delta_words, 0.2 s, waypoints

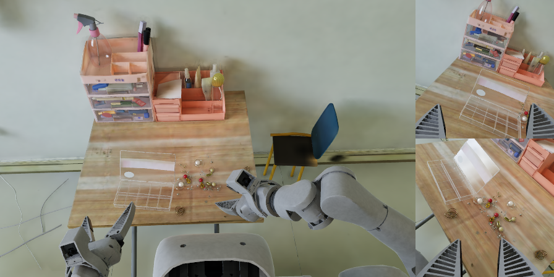R 41 857 533, -45 73 51, 55 -23 81, 52. L -264 824 461, -2 35 93, 94 -31 14, 119. Camera 995, -1 75 66, 100 1 0

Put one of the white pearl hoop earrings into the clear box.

R left 1 up 6 away 59 tipnear 5 ccw 11 tipright 12 close 11 L close 1
